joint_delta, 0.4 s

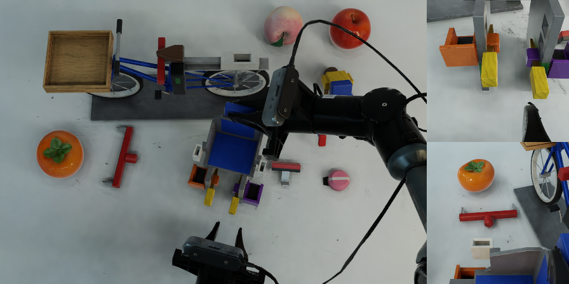R joints 9 113 -81 76 58 -111, 422 -40 180, 21 87 -45, 97 -24 0, 14. L joints -77 113 -48 -82 -55 31, 251 -28 66, 86 -20 -47, -23 -97 -1, 30. Camera 96 -8 934, 34 1 -94, 2 -100 0

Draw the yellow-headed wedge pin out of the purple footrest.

R501501497489503510486 L553531486580524457499
